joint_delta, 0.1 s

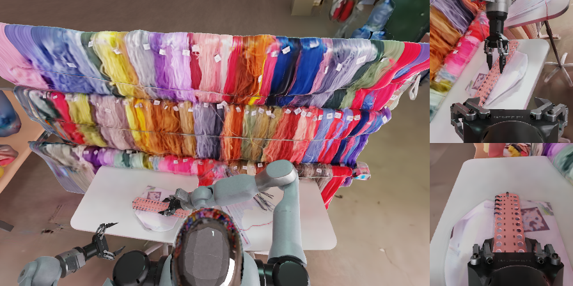R joints -157 -83 95 103 93 -15 14, 342 277 13, 12 76 -64, 99 -15 0, 59. L joints 169 -70 -112 -130 -31 -31 53, 174 391 117, 63 -44 -64, -78 -36 -51, 101. Camera -94 -19 1076, 63 3 -77, 4 -100 0

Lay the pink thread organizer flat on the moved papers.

R502496499499503497502511 L500500500500500500500501
